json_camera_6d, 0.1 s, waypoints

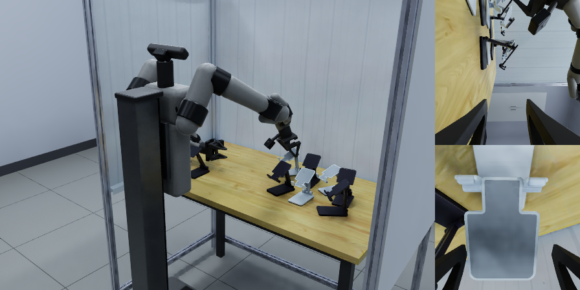R 345 31 1997, 35 84 42, -29 -33 90, 83. L 34 39 2036, 82 19 -54, -1 -94 -34, 38. Camera 821, 0 -94 -34
{"right": {"position": [0.345, 0.031, 1.997], "rotation": [-0.891, 0.434, -0.130, -0.293, -0.331, 0.897], "gripper": 0.083}, "left": {"position": [0.034, 0.039, 2.036], "rotation": [0.571, -0.286, 0.769, -0.011, -0.940, -0.341], "gripper": 0.038}}

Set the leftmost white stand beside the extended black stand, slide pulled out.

{"right": {"position": [0.350, 0.039, 1.998], "rotation": [-0.893, 0.430, -0.136, -0.295, -0.330, 0.896], "gripper": 0.085}, "left": {"position": [0.034, 0.039, 2.036], "rotation": [0.573, -0.283, 0.770, -0.004, -0.940, -0.342], "gripper": 0.038}}
